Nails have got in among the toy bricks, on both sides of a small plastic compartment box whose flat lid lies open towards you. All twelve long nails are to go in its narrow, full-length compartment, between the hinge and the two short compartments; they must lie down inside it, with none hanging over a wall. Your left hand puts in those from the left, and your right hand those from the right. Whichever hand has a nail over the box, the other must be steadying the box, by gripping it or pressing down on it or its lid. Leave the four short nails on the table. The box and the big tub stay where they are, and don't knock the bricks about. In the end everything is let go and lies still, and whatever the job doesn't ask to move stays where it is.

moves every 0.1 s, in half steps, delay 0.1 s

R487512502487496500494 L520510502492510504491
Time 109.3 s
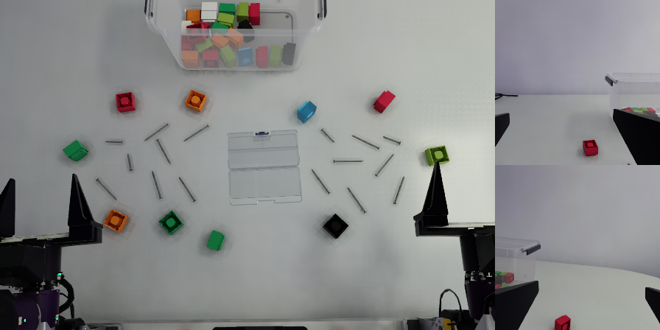C576 R576636286502501600599490498088 L425639281491503600600502509088

R476524503475492501494 L539522504482518509491
R452546506452482500483 L575542509470536516477
R437560508437476499486 L601552511462548522481
R426570508428474496479 L616564511457556522471
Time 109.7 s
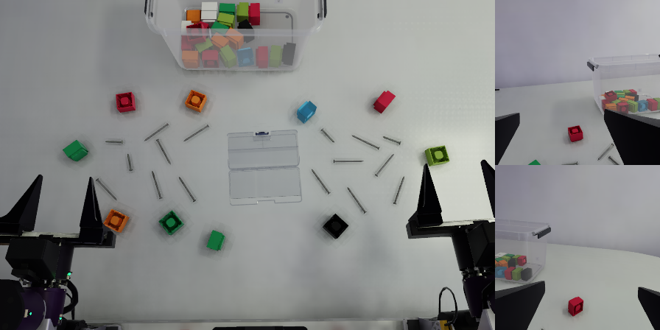C576 R570641286495520598599491507073 L434643283506515599599511492067

R426574508423474491485 L618566510455558524480
R424578508423474486479 L617572509455560524471
R424580508421474484486 L616572511457560524480
R420582507421474479479 L618576512457562522473
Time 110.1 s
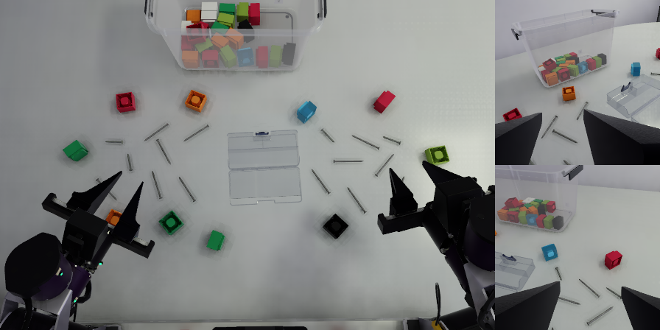C576 R557652288483559579597495525047 L456653284537540584587518454030

R421584505420474475485 L622580511457566524482
R419586504419472471488 L627584510457570522484
R417588505416472466495 L632586512457572522493
R419588506420472462500 L631586511460570521500
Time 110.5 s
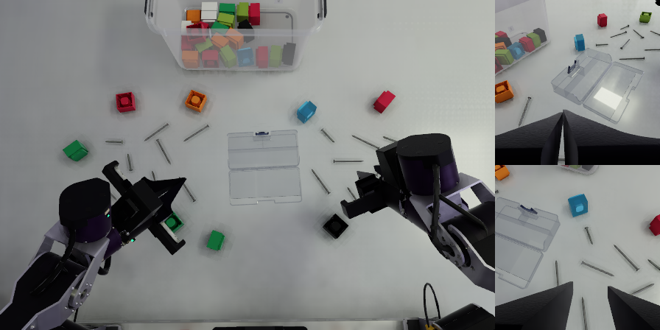C576 R545663288482587545591497540027 L475663286557560556561515422000

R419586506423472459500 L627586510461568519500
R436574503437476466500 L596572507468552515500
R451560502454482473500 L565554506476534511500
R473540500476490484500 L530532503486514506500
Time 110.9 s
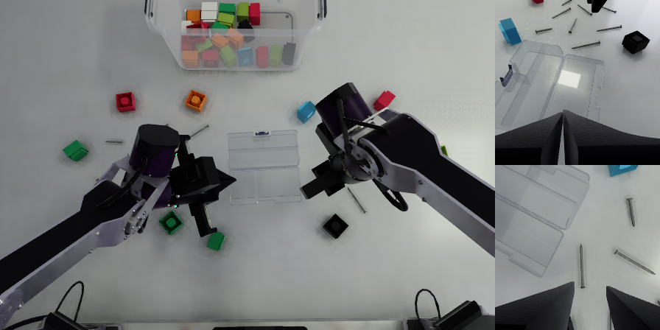C576 R534673289496600509585499553026 L494674287566572521527503404000

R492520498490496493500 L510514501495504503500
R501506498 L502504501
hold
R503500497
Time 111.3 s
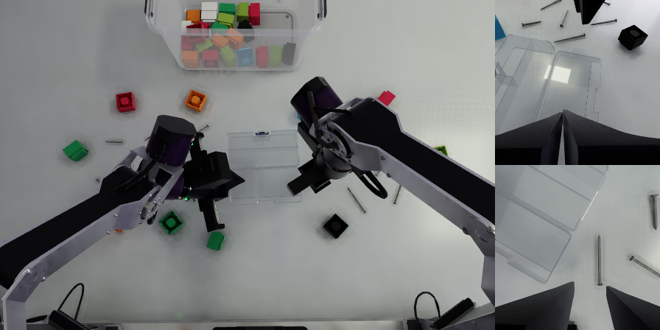C576 R532677289500600502584499555026 L496677287565574516524500403000

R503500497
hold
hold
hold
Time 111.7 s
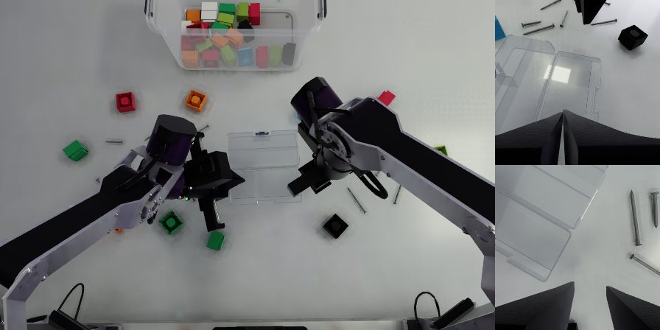C576 R532677289501600501583499555026 L496677287565574515523500403000

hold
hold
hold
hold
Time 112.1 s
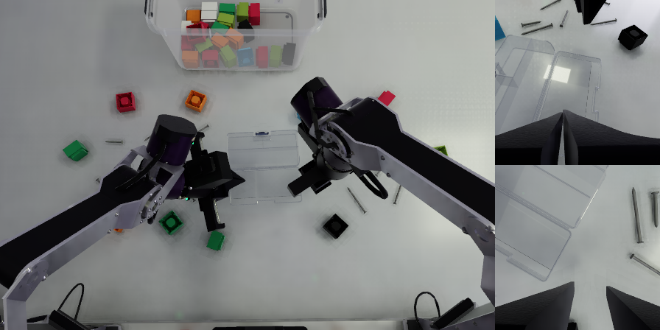C576 R532677288501600501583499555026 L497677287565574515523500403000

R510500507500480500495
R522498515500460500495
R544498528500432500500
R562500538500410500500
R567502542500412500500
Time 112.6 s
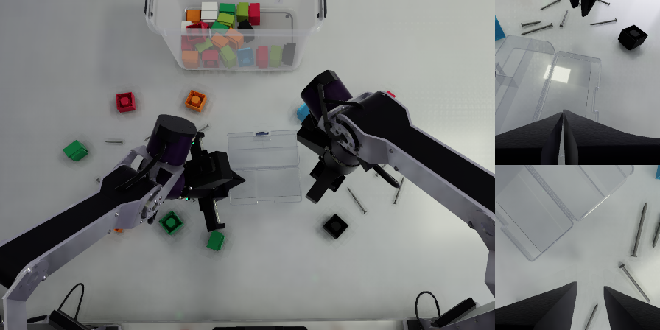C576 R537677291500600502552498586021 L497677287565574515523500403000

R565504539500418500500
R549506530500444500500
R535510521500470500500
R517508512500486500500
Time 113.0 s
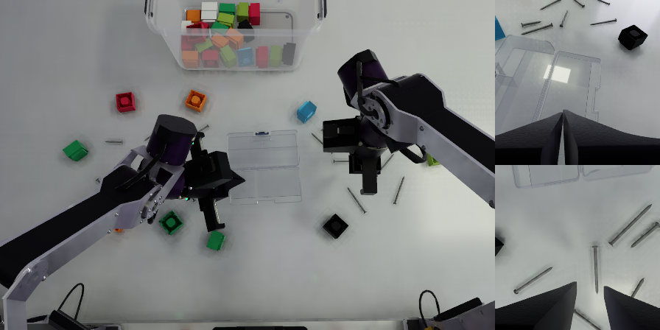C576 R547677297500600501501499600021 L497677287565574515523500403000

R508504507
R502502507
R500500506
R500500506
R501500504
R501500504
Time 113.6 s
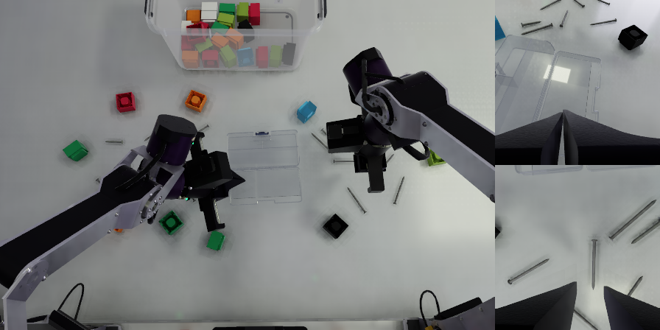C576 R548678298500600501497499600021 L497677287565574515523500403000

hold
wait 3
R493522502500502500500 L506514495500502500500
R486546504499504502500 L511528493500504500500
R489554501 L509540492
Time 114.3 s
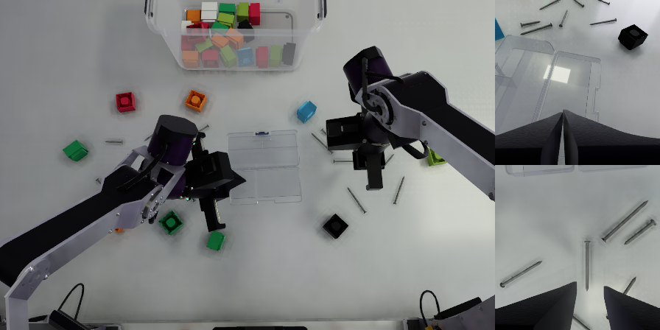C576 R548680300499600503498497600021 L497677287565574515523500403000

R495552490 L505546491
R497536491 L500540492
R497524491 L500530494
R496516492 L495524494
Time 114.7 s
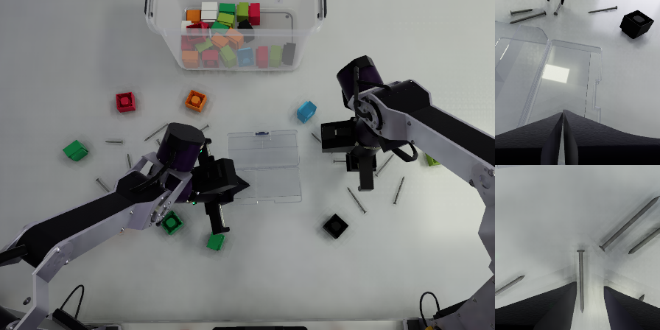C576 R547687300499600503499497600021 L498684286566574514521500402000

R496514492 L495520494
R496510492 L494518494
R496508492 L493514496
R496508492 L492514493
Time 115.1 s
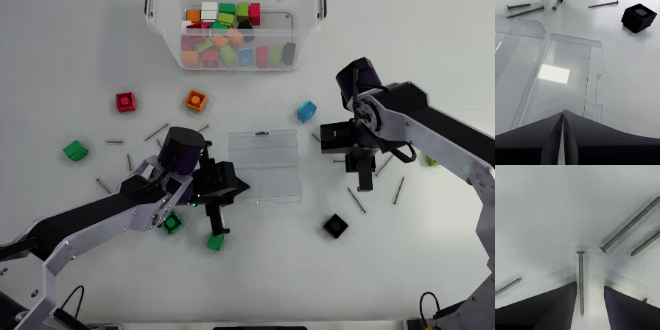C576 R547688300499600503499497600021 L499686286566573515521501402000

R498508493 L492514491
R496508492 L494514492
R496508492 L494514492
R496508492 L492514493
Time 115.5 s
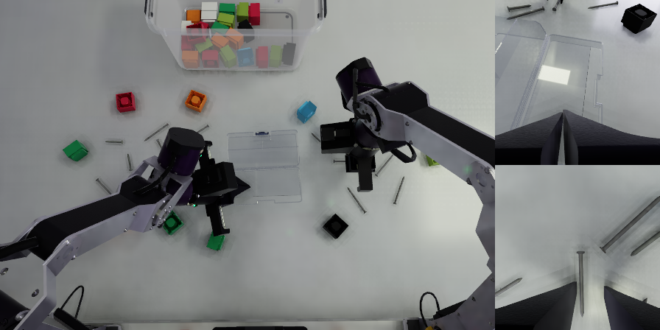C576 R547688300499600503499497600021 L499686286567573515521501402000

R496508492 L492514493
R496508492 L492514491
R496508492 L492514491
R498504493 L492514493
R496498492 L492514493
R496500492498500499479 L492514491
R498502493498500499479 L492514491
R497502495498500499491 L492514491
R498502493 L492514491
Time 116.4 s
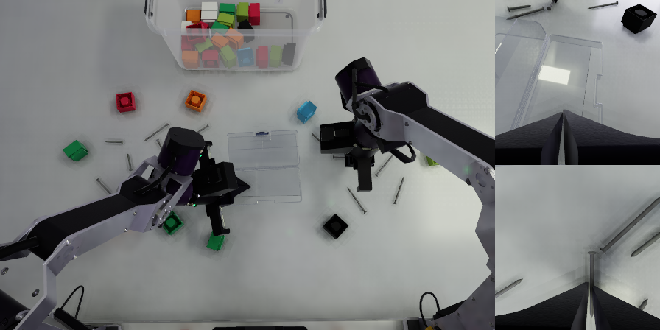C576 R547688300499600503500497600002 L499686286567573515521501402000

R498486493 L492514491
R497470495 L492514491
R497452495 L492514491
R496440501 L492514493
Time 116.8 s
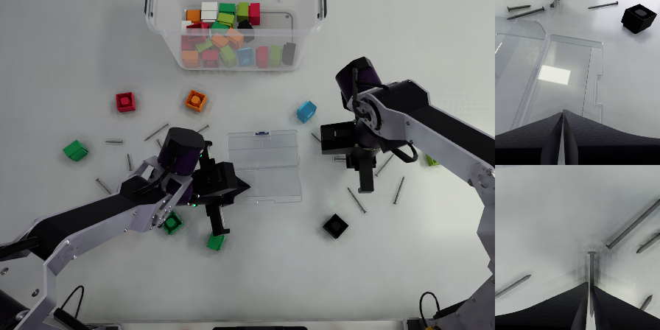C576 R547686299500600500500500600002 L499686286567573515521501402000

R496458501 L492514493
R496480501 L492514491
R497494497 L492514491
R497496495 L492514491
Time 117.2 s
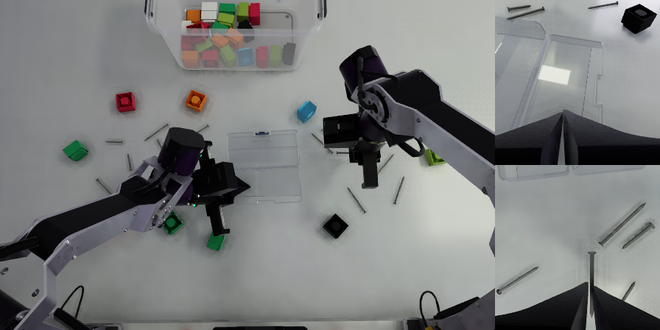C576 R547680300499600502500498600002 L499686286567573515521502402000

R497498495 L492514491
R499498496 L492514491
R499498496 L492514491
L492514491
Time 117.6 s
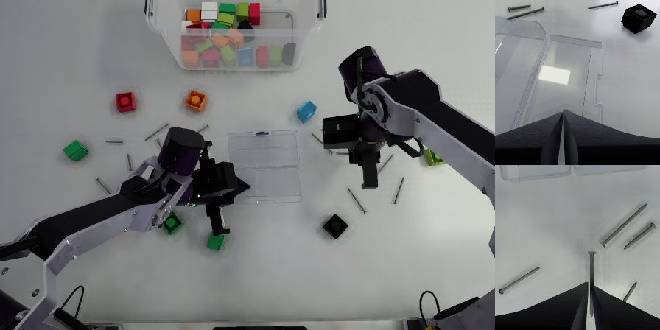C576 R547680299500600501500499600002 L499686286567573515521502402000

L492514493
R477490499 L492514493
R456482501502498501499 L492514491
R412482506502494501499 L492514491
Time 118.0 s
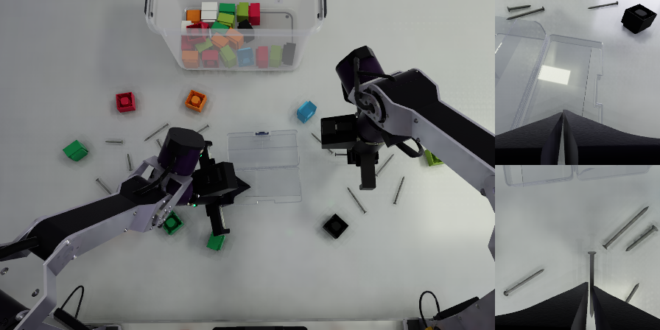C576 R545678299500600501501499600002 L499686286567573515521502402000

R384490508500492500499 L492514491
R372500506500490500499 L492514491
R375508503500490500499 L492514491
R410516501498492499499 L492514493
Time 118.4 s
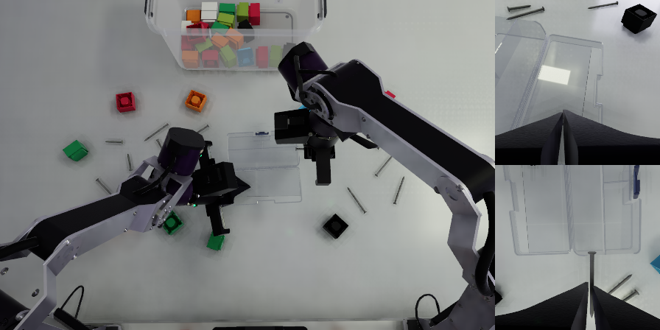C576 R525675301498600503499497600002 L499686286567573515521502402000

R439520500498494499499 L492514493
R473518500 L492514491
R492510500 L492514491
R499506502 L492514491
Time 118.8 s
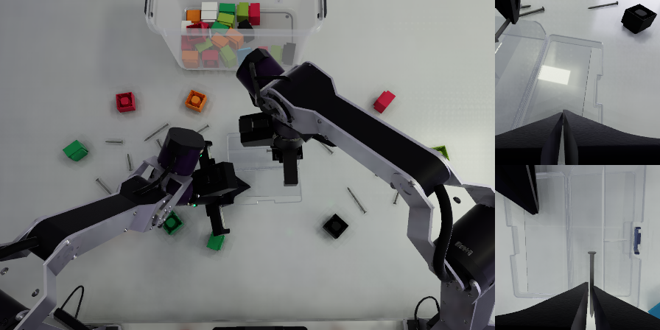C576 R515677301498600502496498600002 L499686286567573515521502402000

L492514493
L492514493
L492514491
L492514491
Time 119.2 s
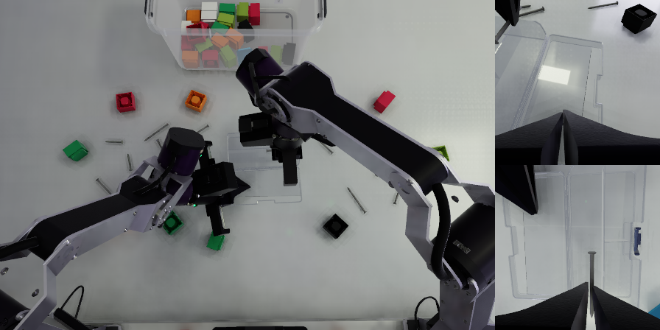C576 R515678301499600502496498600002 L499686286567573515521502402000

L492514491
L492514491
L492514491
R498518499501498498499 L492514491
R494538498 L492514491
R494548498 L492514493
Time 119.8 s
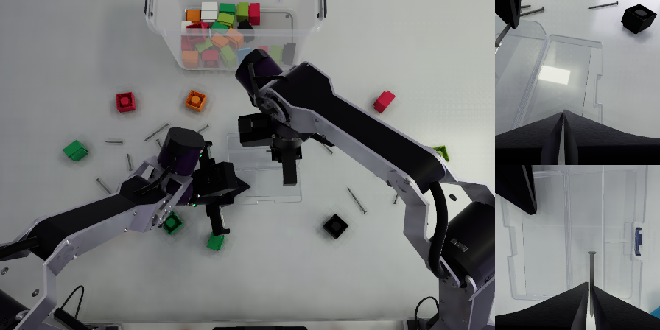C576 R514679301499600502496498600002 L499686286567573515521502402000

R500552494 L492514493
R502534494 L492514491
R503516497 L492514491
R500504500 L492514491
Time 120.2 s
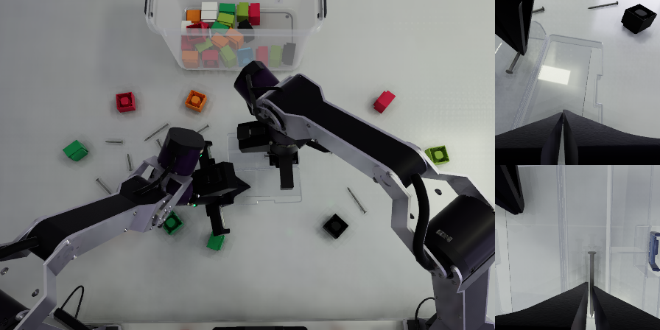C576 R514686301499600501495499600002 L499686286567573515521502402000

L492514491
L492514493
L492514493
L492514491
L492514491
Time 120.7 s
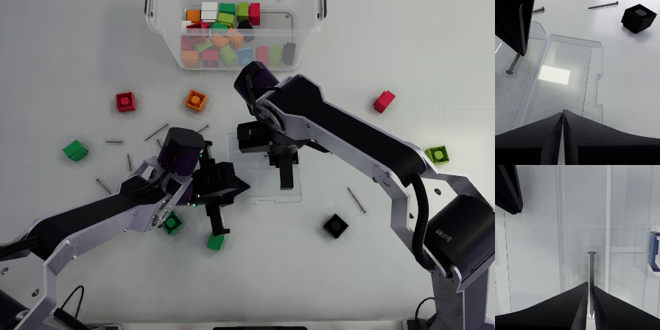C576 R514686301499600502495498600002 L499686286567573515521502402000

L492514491
R500500500500500500514 L492514491
R500498500500500500509 L492514491
R500474500500500500505 L492514493
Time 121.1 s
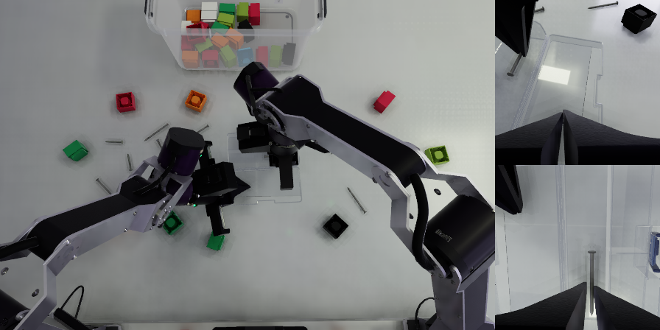C576 R514686301499600502495498600008 L499686286567573515521502402000

R500448500 L492514491495498503500
R515444507499518502510 L492512491495500503500
R524450516503534503510 L492512491
R554468521502562501506 L492512491494500505500
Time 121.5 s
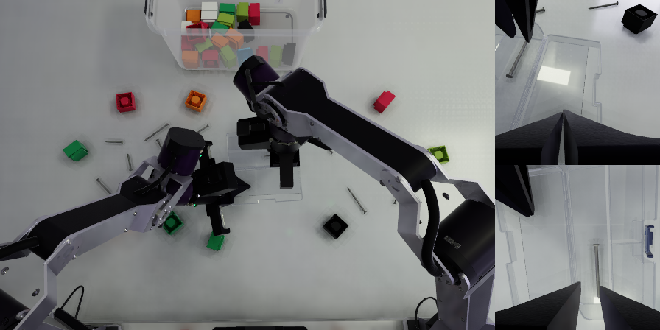C576 R515680300500600501502499600017 L499686286567573516521502402000

R578478526500584500500 L493512489494500505500
R588488525500586500500 L493512489495500503500
R589494523498582499500 L492512491
R566502516499558502500 L492512491
